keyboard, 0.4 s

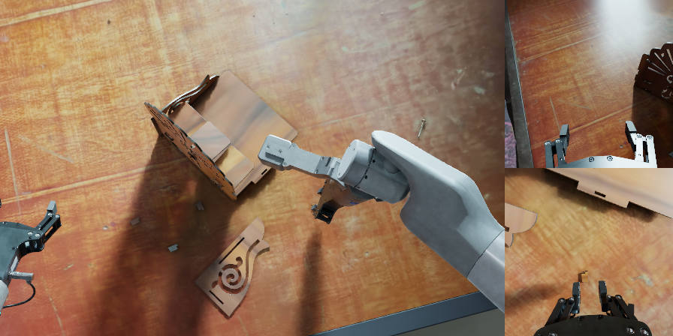R 118 1032 230, -17 98 7, 37 -1 93, 23. L -318 841 175, 5 56 83, 99 4 -9, 70. Camera 1075, 0 96 27, 100 0 0

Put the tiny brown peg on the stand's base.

R> a5 f15 s2 x1
